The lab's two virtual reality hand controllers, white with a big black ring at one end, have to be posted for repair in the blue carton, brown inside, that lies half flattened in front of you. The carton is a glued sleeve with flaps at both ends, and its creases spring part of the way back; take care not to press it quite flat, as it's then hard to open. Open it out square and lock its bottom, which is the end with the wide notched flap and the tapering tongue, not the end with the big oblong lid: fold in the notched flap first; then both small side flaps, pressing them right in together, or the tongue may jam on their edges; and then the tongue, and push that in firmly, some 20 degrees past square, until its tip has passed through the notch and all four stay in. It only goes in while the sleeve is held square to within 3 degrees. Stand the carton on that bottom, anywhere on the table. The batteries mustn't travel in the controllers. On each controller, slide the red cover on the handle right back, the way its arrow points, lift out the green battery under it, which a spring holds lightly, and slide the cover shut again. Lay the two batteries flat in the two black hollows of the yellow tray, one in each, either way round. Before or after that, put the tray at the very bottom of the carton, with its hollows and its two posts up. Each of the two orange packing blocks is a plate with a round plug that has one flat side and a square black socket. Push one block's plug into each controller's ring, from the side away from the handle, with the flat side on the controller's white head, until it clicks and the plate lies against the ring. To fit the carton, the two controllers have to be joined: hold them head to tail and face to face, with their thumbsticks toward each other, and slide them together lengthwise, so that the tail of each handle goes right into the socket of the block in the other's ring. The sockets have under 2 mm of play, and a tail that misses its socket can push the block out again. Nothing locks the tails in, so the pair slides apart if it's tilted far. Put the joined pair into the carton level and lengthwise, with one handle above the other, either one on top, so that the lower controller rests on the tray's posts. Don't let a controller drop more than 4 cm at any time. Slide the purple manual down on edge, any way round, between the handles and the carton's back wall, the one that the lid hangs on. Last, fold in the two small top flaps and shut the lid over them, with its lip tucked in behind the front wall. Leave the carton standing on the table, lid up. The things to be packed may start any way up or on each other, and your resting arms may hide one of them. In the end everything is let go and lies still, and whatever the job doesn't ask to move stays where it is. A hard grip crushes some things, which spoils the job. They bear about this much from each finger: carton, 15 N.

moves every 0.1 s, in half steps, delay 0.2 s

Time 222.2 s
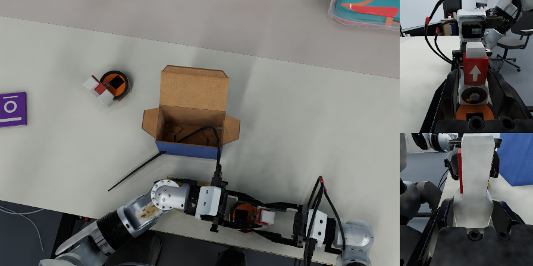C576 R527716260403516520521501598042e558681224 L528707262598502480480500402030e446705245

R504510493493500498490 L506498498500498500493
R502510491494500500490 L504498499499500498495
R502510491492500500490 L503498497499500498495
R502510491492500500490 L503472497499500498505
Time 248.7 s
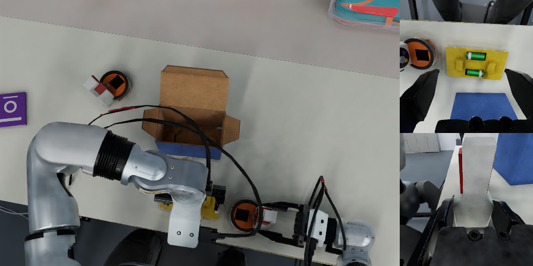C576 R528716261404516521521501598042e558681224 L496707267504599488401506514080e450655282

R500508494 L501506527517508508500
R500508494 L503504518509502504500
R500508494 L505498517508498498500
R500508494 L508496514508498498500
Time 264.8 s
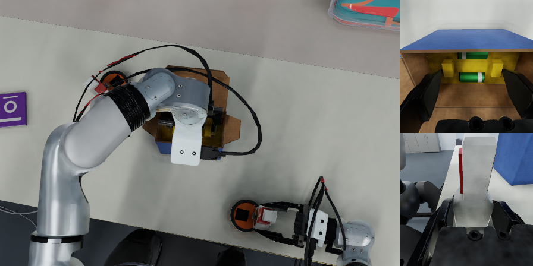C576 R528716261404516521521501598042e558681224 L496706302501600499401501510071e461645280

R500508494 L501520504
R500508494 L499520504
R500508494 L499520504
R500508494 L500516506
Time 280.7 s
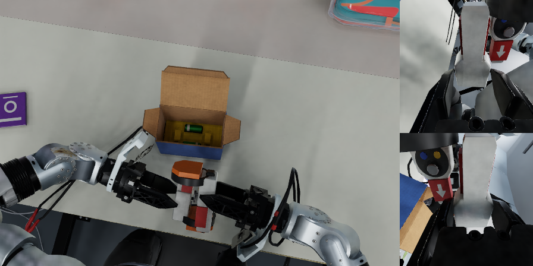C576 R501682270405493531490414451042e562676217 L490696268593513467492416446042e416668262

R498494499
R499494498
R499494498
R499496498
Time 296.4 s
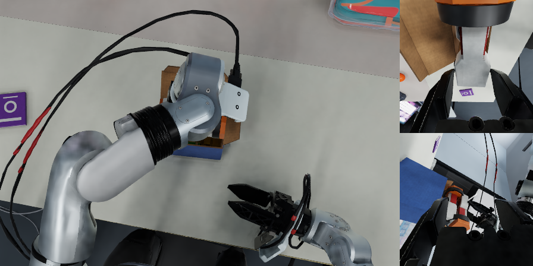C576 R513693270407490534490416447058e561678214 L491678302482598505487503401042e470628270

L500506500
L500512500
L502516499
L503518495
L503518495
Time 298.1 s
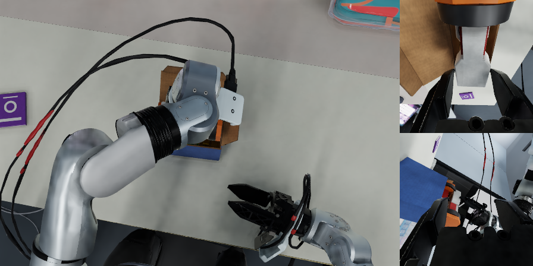C576 R513693270407490534490416447058e561678214 L489685303481598505487503401042e470630271

L505518495
L505518495
L505518495
L505518495
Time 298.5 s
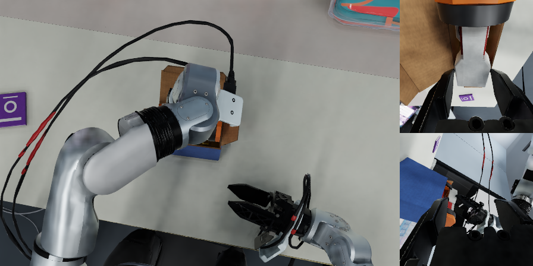C576 R513693270407490534490416447058e561678214 L489689303481598505487503401042e470631272

L507516494
L507512494
L505506495
L503502495
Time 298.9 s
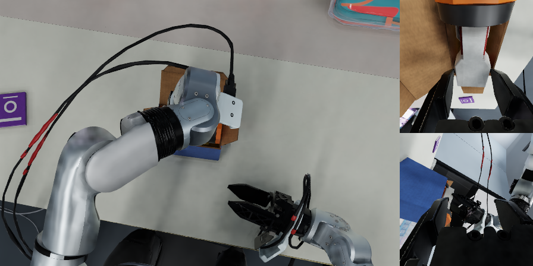C576 R513693270407490534490416447058e561678214 L490691303481598505487503401042e470633273

L503502495
L503502495
L503500495
L503500495
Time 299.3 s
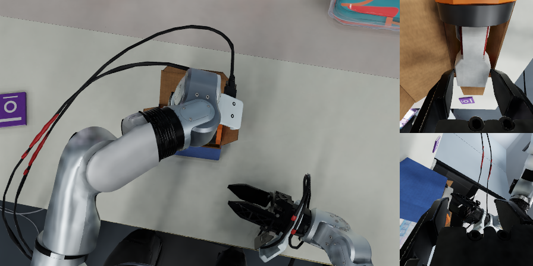C576 R513693270407490534490416447058e561678214 L490692303481598505487503401042e471633273

hold
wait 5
L500510500
L501522502
L500518500
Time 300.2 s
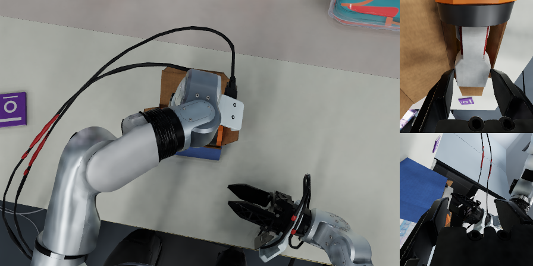C576 R513693270407490534490416447058e561678214 L490692302481598505487502401042e470633273

L500518500
L502518499
L502520499
L501512498
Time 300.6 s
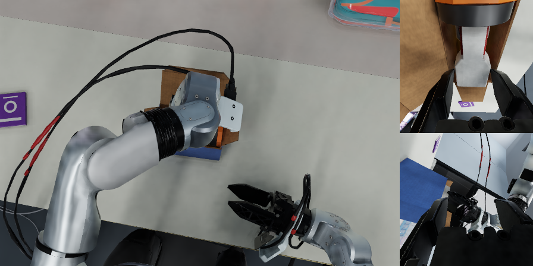C576 R513693270407490534490416447058e561678214 L490696302482598505487503401042e470635274

L502512499
L500516500
L500518500
L502514499
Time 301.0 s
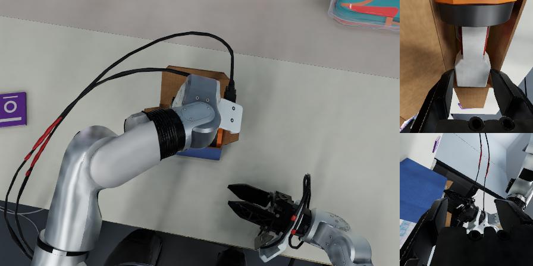C576 R513693270407490534490416447058e561678214 L490698302482598505487502401042e471636274

L502510499
L502506499
L502502499500500500514
L502500499500500500506
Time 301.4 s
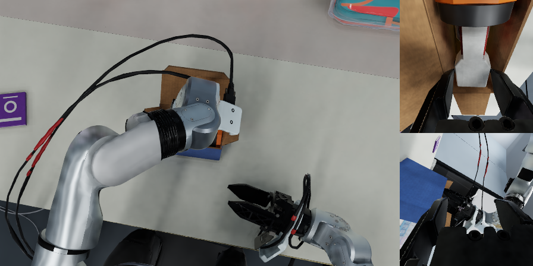C576 R513693270407490534490416447058e561678214 L490700302482598505487502401042e471637275

hold
hold
hold
hold
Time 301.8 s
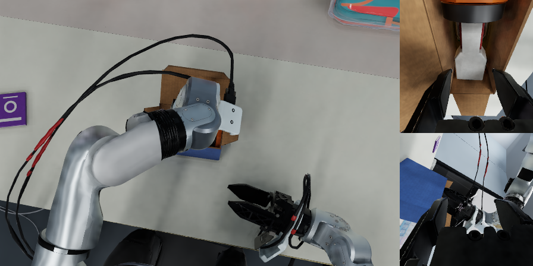C576 R513693270407490534490416447058e561678214 L490700302482598505487502401048e471637275

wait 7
L500474500
L498448499
L496430501
L493428504
L493428504
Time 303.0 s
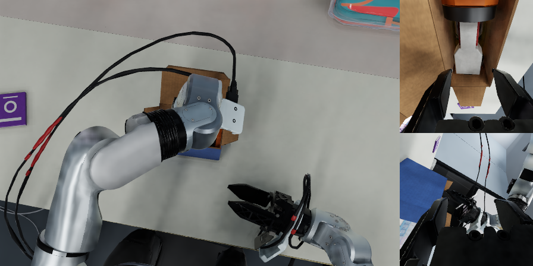C576 R513693270407490534490416447058e561678214 L491692302482598504487502401048e471633273

L493426504
L493452506
L493478506
L493494506
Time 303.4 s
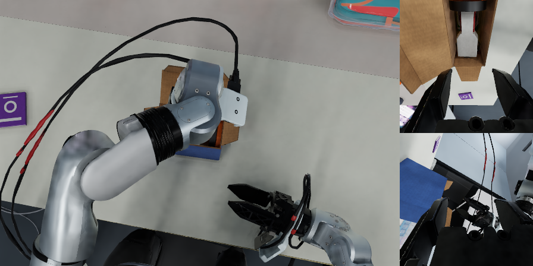C576 R513693270407490534490416447058e561678214 L491682301482598504486502401048e470628270

L493496506
L494496508
L496496507
L497496505
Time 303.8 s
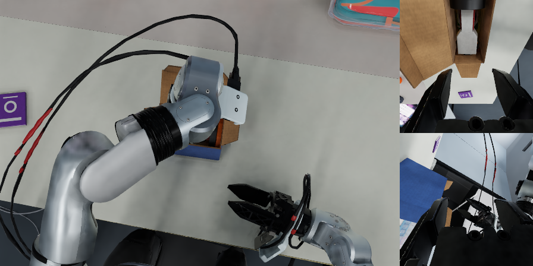C576 R513693270407490535490416447058e561678214 L490681301482598504487501401048e470628269

L499498502
hold
Le484516519
Le473536537
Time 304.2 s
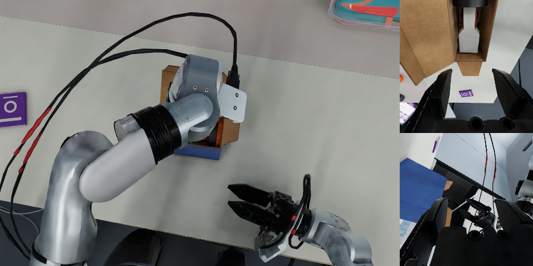C576 R513693270407490535490416447058e561678214 L490680302482598505487502401048e469629271

Le475540536
L509492502506502498500
L505496496
L500504492495498495500
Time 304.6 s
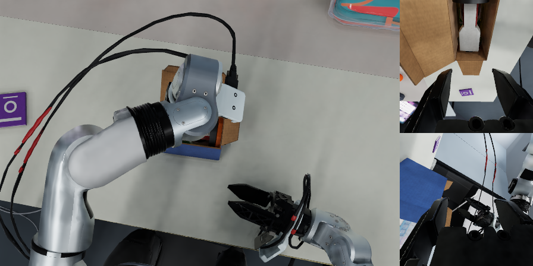C576 R513693270407490535490416447058e561678214 L490680303480598506486503401048e467632274

L502504491495498495500
L501506496
L499506498
hold
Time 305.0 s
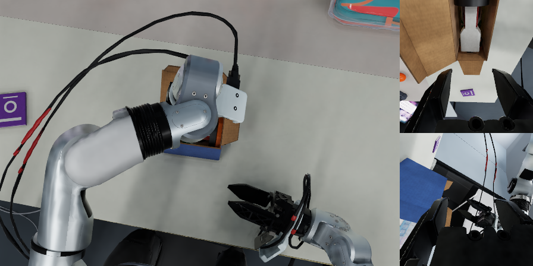C576 R513693270407490535490416447058e561678214 L490680302482598506486504401048e466632274

hold
hold
hold
L518504476495508491500
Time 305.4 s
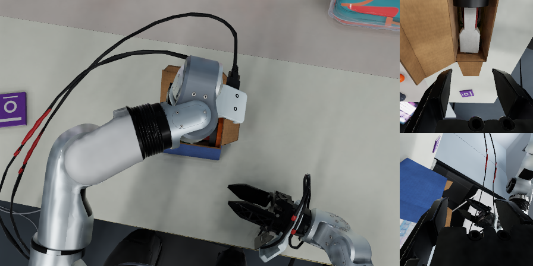C576 R513693270407490535490416447058e561678214 L490680302482598506487503401048e466633275

L536508451490516480500
L536508449490516480500
L543508447489518474507
L550508447489518468507e484498502
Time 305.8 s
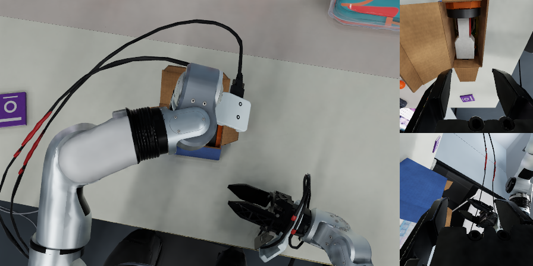C576 R513693270407490535490416447058e561678214 L493681298488599504482502402048e464633275

L554502448487516460508e479504506
L553498450486512458500
L546490464490506455506
L541486474494500454500
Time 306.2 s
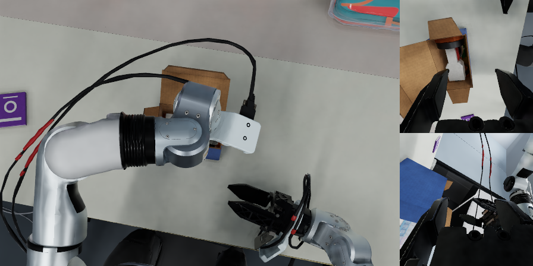C576 R513693270407490535490416447058e561678214 L501683291508600499474501404057e461634276

L532478487496494455506
L525476493496492455500
L514476506497486457506
L508476512497482459500
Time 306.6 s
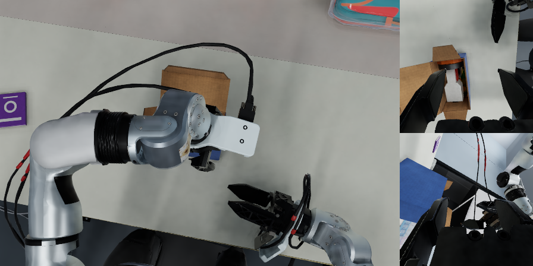C576 R513693270407490535490416447058e561678214 L507681288536593496479504402064e453641280

L498476521500478461505e448528500
L488478526500476463500e443526495
L481484528499476465505
L478488527497476468500
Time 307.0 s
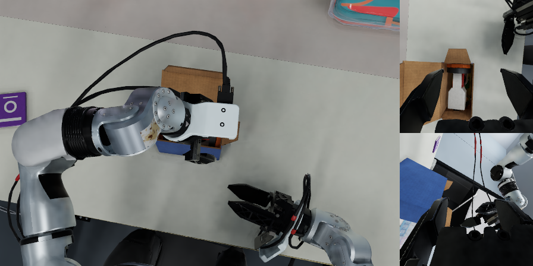C576 R513693270407490535490416447058e561678214 L505680293554584503494507400070e446648281

L468490534500472469505
L461492538500470471500
L454496537501468473500
L450496537501466475500
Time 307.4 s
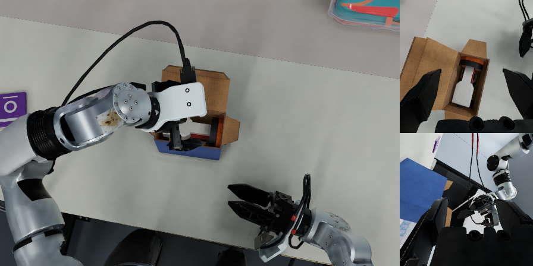C576 R513693270407490535490416447058e561678214 L497681301566574515518504402076e434654278

L472492520501480481500
L470494519502480483505e464502475
L459502524502476485505e460502467
L461506517499478488500
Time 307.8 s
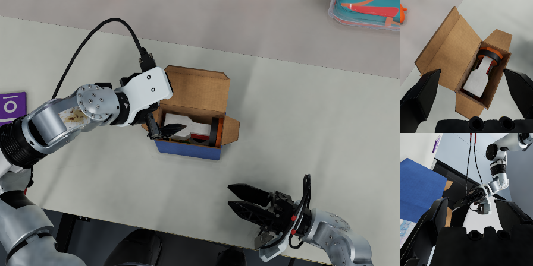C576 R513693270407490535490416447058e561678214 L489682307568568527535502406077e425658273

L465502516500480485500
L453506519500476485500
L455506519501476487500
L457502516501476487500
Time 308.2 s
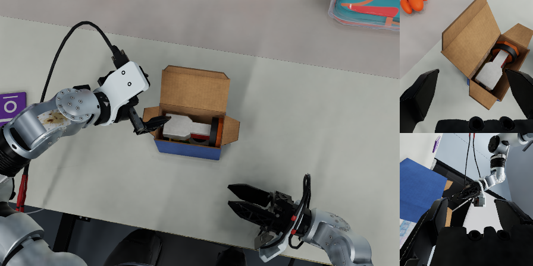C576 R513693270407490535490416447058e561678214 L479686311566565538550499414080e419659268

L448506516501474489500
L450508514500476492500
L452502513501476489500
L444506513501472489500
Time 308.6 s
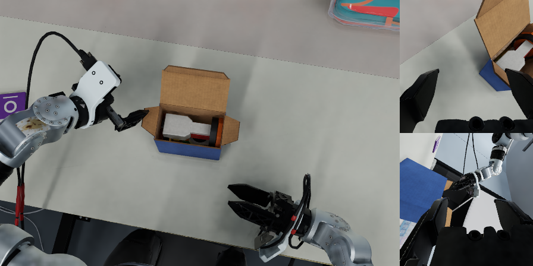C576 R513693270407490535490416447058e561678214 L468691314560564548565496424080e414659261

L444508513502472491500
L447502512504472491500
L441504512502470493500
L442504510502472493500
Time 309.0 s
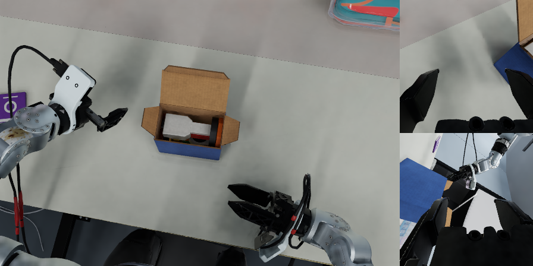C576 R513693270407490535490416447058e561678214 L456697316551564557578493438080e410657254

L442500510505472495500
L438502507503470495500
L441502506503472495500
L438504502503470497500
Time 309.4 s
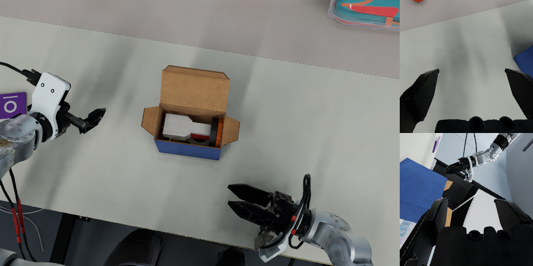C576 R513693270407490535490416447058e561678214 L444701315541566563587492451080e408657249

L432514494500470500500
L433516491499472502500
L433514489499472504500
L430518486497470505500
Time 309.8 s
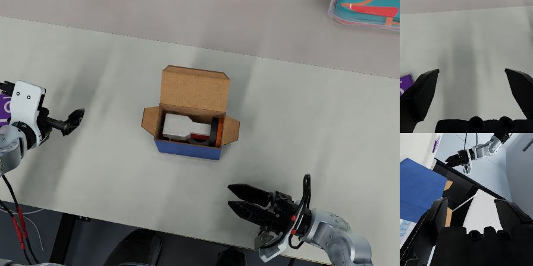C576 R513693270407490535490416447058e561678214 L433705314530567568594491468080e406661244

L431520484497472503500
L430520480497470505500
L433520477495470505500
L440518477495474505500
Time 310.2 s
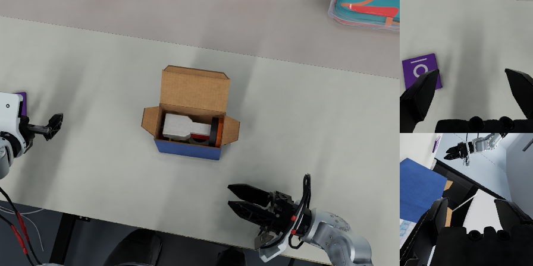C576 R513693270407490535490416447058e561678214 L421709311516569571599493485080e405664239

L461510486497484503500
L467510486497486503500
L467510486497486503500
L469510484497484503500e500514485
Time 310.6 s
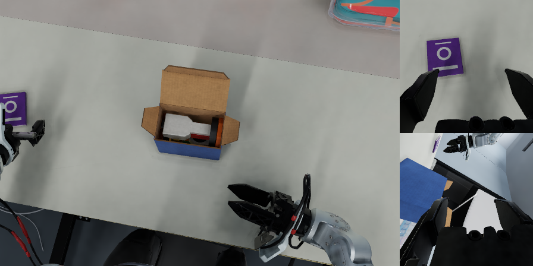C576 R513693270407490535490416447058e561678214 L412712308504571570600496499080e405666235

L471508485499486502500e500512485
L478506487499490502500
L481504491499492502500
L481504491499492502500
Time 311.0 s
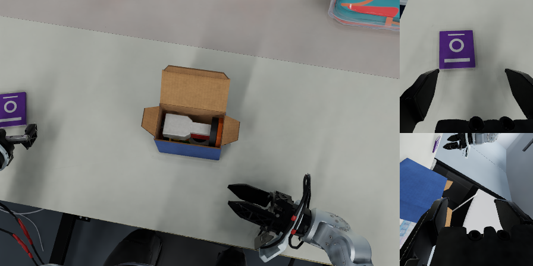C576 R513693270407490535490416447058e561678214 L407714305497573569600497507080e405667233

L481506491499492502500
L481504491499492502500
L485504492499494502500
L490502492
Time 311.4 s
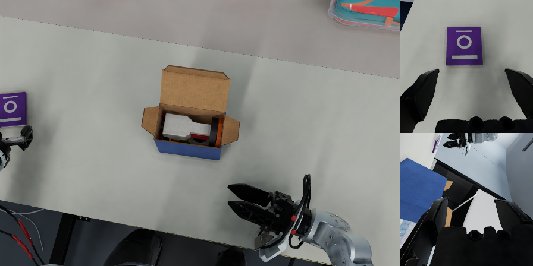C576 R513693270407490535490416447058e561678214 L405715304494573568599498511080e405668233

L495500495
L495500495
L497500497
L497498497
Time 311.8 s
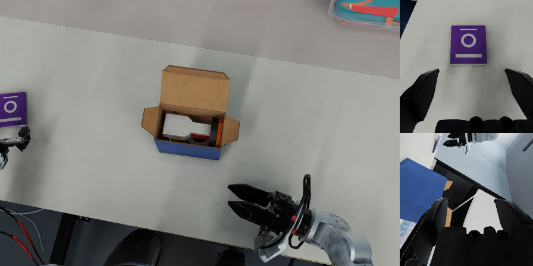C576 R513693270407490535490416447058e561678214 L404716304492573567599499512080e405668233

hold
hold
hold
hold
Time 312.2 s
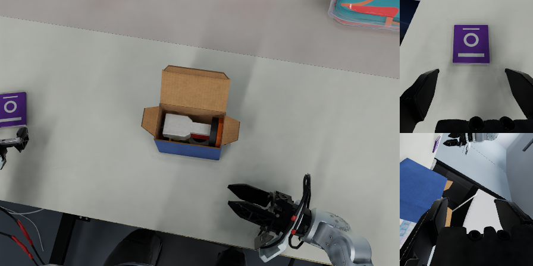C576 R513693270407490535490416447058e561678214 L403715303491573567599500513080e405667232

hold
hold
L499514511502500499500
L495526520502502499500
L492534523502502501500
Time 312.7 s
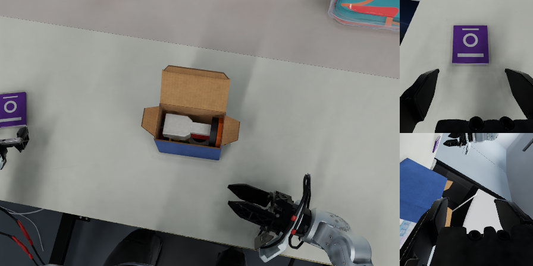C576 R513693270407490535490416447058e561678214 L403715304491573568599500513080e405668233

L486534516
L491526513
L492522508
L493516506
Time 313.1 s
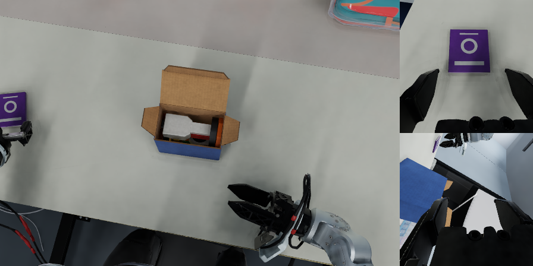C576 R513693270407490535490416447058e561678214 L403720308493571570599498512080e406670236

L494514508
L494514510
L494516510
L496516507
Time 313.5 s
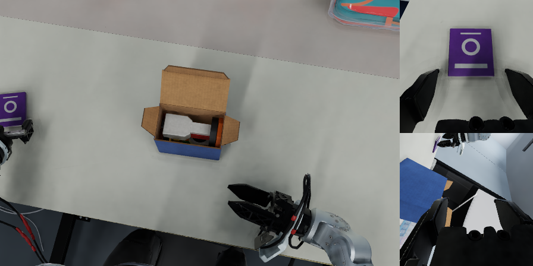C576 R513693270407490535490416447058e561678214 L402722310493572569599499512080e406672238

L497510503
L496506501
L498504501
hold
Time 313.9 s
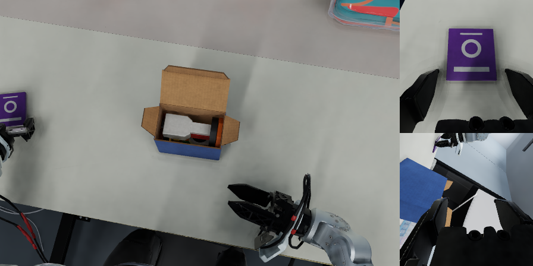C576 R513693270407490535490416447058e561678214 L402724311492572569599499512080e407673240

L499500502499502502470
L499500502501502502470
L498500501499502502482
L498500501499500502490
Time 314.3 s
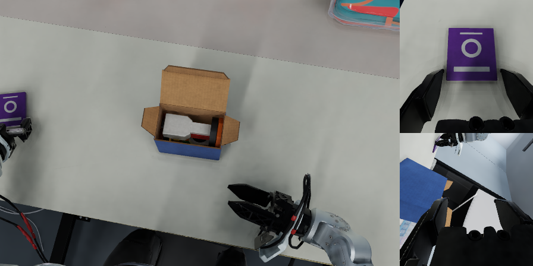C576 R513693270407490535490416447058e561678214 L402724311493572569599499512061e407673240

L498500501499500502490
L500500500500500500490
hold
hold
